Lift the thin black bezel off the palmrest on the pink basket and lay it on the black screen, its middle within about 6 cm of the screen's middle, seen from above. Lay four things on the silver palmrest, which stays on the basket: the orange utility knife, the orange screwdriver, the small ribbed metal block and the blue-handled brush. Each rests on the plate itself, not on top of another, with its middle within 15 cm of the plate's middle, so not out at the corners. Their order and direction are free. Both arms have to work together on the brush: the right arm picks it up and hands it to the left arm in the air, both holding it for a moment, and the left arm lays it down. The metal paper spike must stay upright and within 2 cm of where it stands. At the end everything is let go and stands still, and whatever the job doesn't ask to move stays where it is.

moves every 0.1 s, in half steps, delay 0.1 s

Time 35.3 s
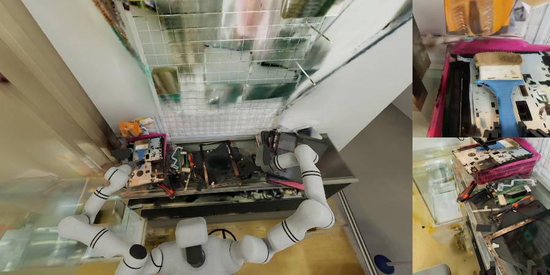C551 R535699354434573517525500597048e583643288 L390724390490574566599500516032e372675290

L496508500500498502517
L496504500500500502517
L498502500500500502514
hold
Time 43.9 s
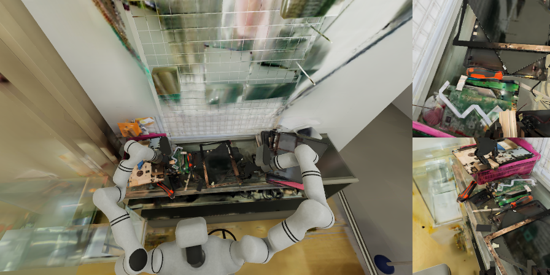C551 R535699354434573517525500597048e583643288 L437716379519592535539526412026e397668314

L432492481500470502490
L431498483500472500490
L431500483500472500490
L432502481500470500490
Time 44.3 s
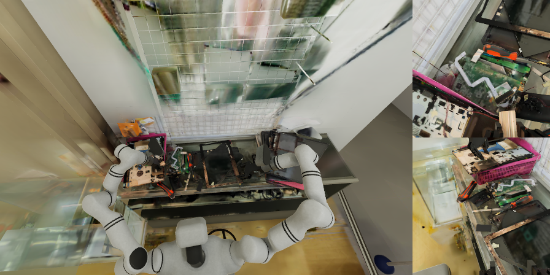C551 R535699354434573517525500597048e583643288 L426715376512592538555526421026e390667309

L432502481502470500490
L432502481500472502490
L432502481500472502490
L432500481500472500490
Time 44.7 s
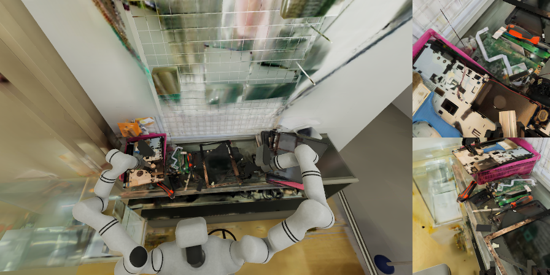C551 R535699354434573517525500597048e583643288 L412716372503592539571526434026e384667304

L430500480500472500490
L431506483500470500490
L437512483500470502490
L459510490500482502490
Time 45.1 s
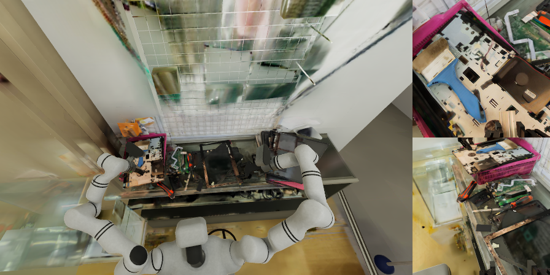C551 R535699354434573517525500597048e583643288 L399716369495592539583525451026e379667299

L469512493500486500490
L468516495500484500490
L468516495500484500490
L476514495500488500490
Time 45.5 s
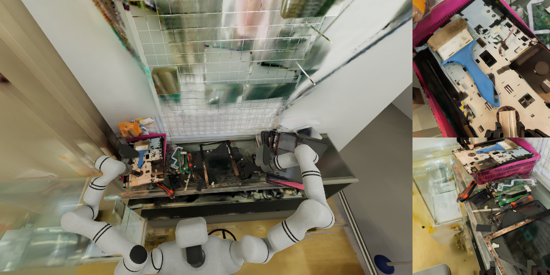C551 R535699354434573517525500597048e583643288 L391719367490592538589525462026e377669296

L486508499500494500490
L494510501
L496514502
L496516500
